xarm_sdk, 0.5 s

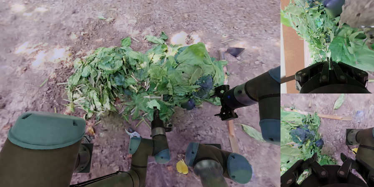R 269 -341 502, 0 0 -100, -100 0 0, 88. L 300 -76 296, 85 0 -53, -53 0 -85, 5. Camera 141 23 1041, 34 0 -94, 0 -100 0
right.set_servo_cartesian([269.3, -340.8, 501.9, 180.0, 0.0, -90.2])
right.set_gripper_position(850)
left.set_servo_cartesian([299.8, -76.3, 296.3, -122.1, -0.1, -89.9])
left.set_gripper_position(48)

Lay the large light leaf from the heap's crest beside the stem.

right.set_servo_cartesian([269.3, -340.8, 501.8, 179.9, 0.0, -90.2])
right.set_gripper_position(846)
left.set_servo_cartesian([299.8, -75.3, 284.4, -122.1, 0.3, -89.9])
left.set_gripper_position(288)
